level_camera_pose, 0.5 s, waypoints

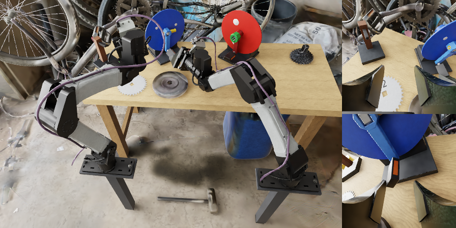R -22 748 930, -50 -1 87, 75 49 44, 52. L -196 598 825, -30 12 95, 94 -10 32, 57. Camera 1332, -5 78 62, 100 6 0
R495687483450499587575549544052 L451650456470512595594490532057

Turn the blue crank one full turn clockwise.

R498685475451500587575550543052 L451650456470512595594490531058
